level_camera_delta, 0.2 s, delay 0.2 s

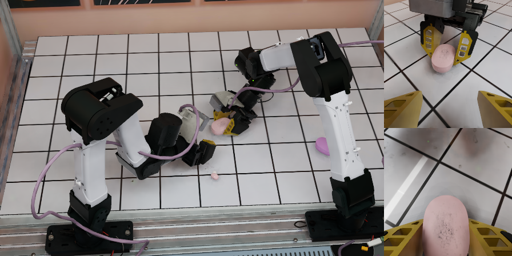R 88 1104 1010, -61 73 -31, -52 -7 85, 41. L 27 1065 931, 62 42 67, 73 0 -68, 54. Camera 1124, 0 74 67, 100 0 0

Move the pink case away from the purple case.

R498509484490499499490 L500500500500500500499
